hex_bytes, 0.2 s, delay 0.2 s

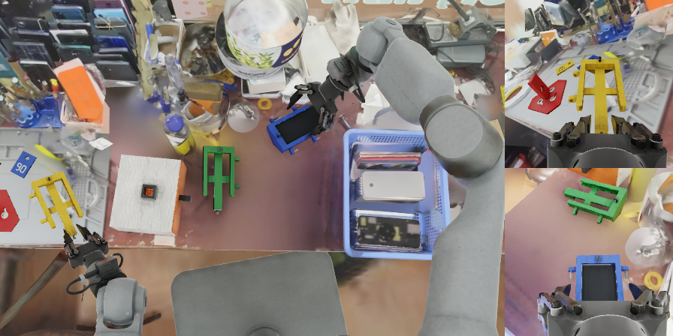R 115 1159 412, -48 83 -29, -51 0 86, 89. L -443 1199 147, -62 50 60, 78 43 45, 32. Camera 1228, 0 97 25, 100 0 0

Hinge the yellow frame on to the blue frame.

7D67FC8448008008000007EA7FD811800800800A5B
